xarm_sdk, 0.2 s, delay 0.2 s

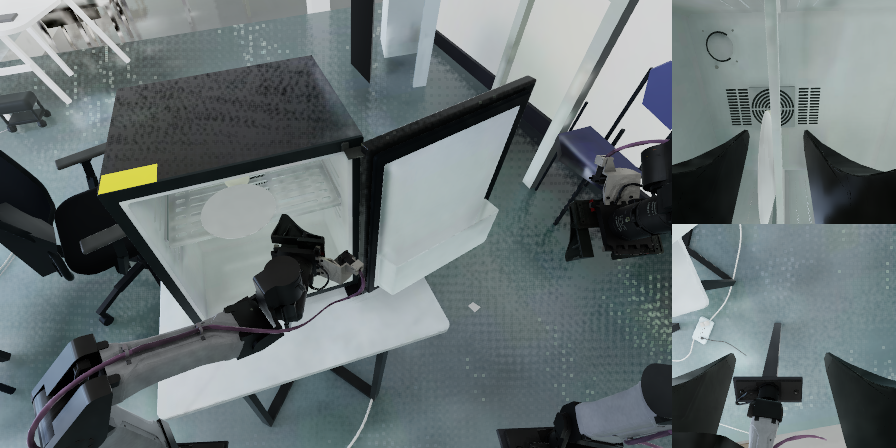R 277 -449 300, 47 1 -88, 0 -100 -1, 87. L 368 140 305, 99 -15 -1, -1 1 -100, 51. Camera -112 43 861, 66 0 -75, -3 -100 -3
right.set_servo_cartesian([276.8, -448.8, 299.5, -179.5, -28.1, -0.4])
right.set_gripper_position(850)
left.set_servo_cartesian([368.0, 139.8, 304.6, -90.8, 0.7, -98.5])
left.set_gripper_position(502)

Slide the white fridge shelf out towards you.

left.set_servo_cartesian([403.2, 144.0, 304.5, -90.8, 0.8, -99.2])
left.set_gripper_position(107)
